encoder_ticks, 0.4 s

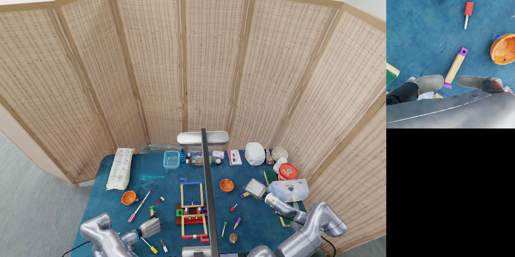R joints 36 -46 0 -97 -98 52 -19, 398 -332 186, 13 -5 -99, 67 74 5, 18, tips -10 101 114, -23 125 133, -28 81 85, -45 83 78, -63 85 73. L joints -46 -83 41 -81 93 89 65, 301 239 56, 49 9 -87, 20 -98 1, 16, tips -6 94 116, 14 114 144, 16 84 79, 34 90 74, 51 88 66. Camera -97 30 1247, 69 -3 -72, -4 -100 0
2462,1520,2043,948,929,2644,1833,18,-10,101,114,-23,125,133,-28,81,85,-45,83,78,-63,85,73,1526,1105,2518,1126,3104,3066,2784,16,-6,94,116,14,114,144,16,84,79,34,90,74,51,88,66

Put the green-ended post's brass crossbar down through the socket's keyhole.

2462,1520,2043,948,929,2644,1833,24,-10,101,114,-23,125,133,-28,81,85,-45,83,78,-63,85,73,1501,1127,2476,1057,3055,3072,2633,0,-6,94,116,14,114,144,16,84,79,34,90,74,51,88,66
